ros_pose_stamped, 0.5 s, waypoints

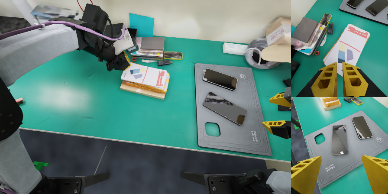R 227 -422 116, 40 59 -70, 82 -57 -2, 92. L 436 62 116, 16 -61 -77, -96 -27 2, 7. Camera 71 -1 568, 43 -1 -90, -1 -100 0
right_pose: {position: {x: 0.2273, y: -0.4222, z: 0.1164}, orientation: {x: -0.820, y: -0.425, z: -0.337, w: 0.185}}
right_gripper: {position: 0.0916}
left_pose: {position: {x: 0.4364, y: 0.0621, z: 0.1160}, orientation: {x: 0.753, y: -0.565, z: 0.263, w: 0.210}}
left_gripper: {position: 0.0073}

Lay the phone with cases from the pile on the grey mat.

right_pose: {position: {x: 0.2224, y: -0.4227, z: 0.1142}, orientation: {x: -0.822, y: -0.431, z: -0.324, w: 0.181}}
right_gripper: {position: 0.0928}
left_pose: {position: {x: 0.4372, y: 0.0617, z: 0.1159}, orientation: {x: 0.754, y: -0.564, z: 0.263, w: 0.209}}
left_gripper: {position: 0.0068}
